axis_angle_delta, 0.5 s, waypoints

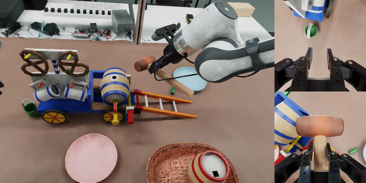R 451 6 244, 30 34 -89, 64 -76 -7, 30. L 358 580 225, 4 -19 -98, -98 -21 0, 28. Camera -107 182 745, 65 -14 -75, -9 -99 10

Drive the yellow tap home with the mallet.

right position: 6.0 -0.5 -2.0; rotation: -0.18 0.09 -0.98 9.2; gripper: 0.0
left position: 3.6 1.2 -6.5; rotation: -0.12 0.02 -0.99 9.9
